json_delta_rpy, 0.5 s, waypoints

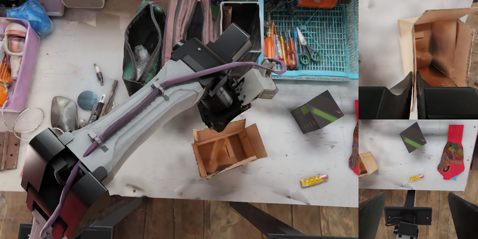R 274 -344 368, 47 1 -88, 1 -100 -1, 87. L 289 -64 121, -26 -51 -82, -87 -24 43, 5. Camera 190 20 692, 19 3 -98, 4 -100 -2

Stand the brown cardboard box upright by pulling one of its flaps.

{"right": {"position": {"x": -1.2, "y": -1.6, "z": -28.6}, "rotation": {"roll": 0.1, "pitch": -3.8, "yaw": 2.3}}, "left": {"position": {"x": -1.1, "y": -0.2, "z": 0.9}, "rotation": {"roll": 0.1, "pitch": 0.1, "yaw": -0.3}, "grip": 0.23}}
